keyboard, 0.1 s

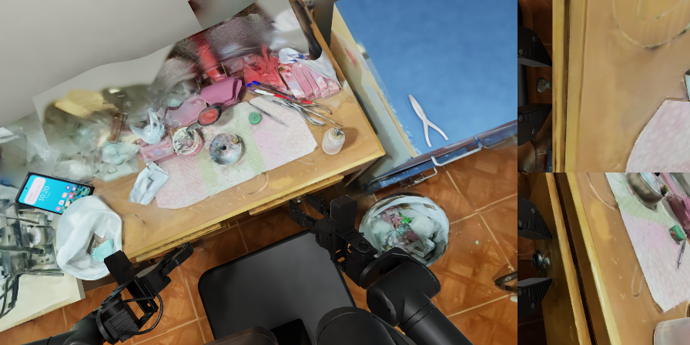R -15 828 56, -54 66 53, 84 42 34, 49. L -361 827 -81, 18 89 43, 87 -34 35, 46. Camera 769, -16 97 17, 99 16 0

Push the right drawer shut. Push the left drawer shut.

R> a1 w1 x1 L> w1
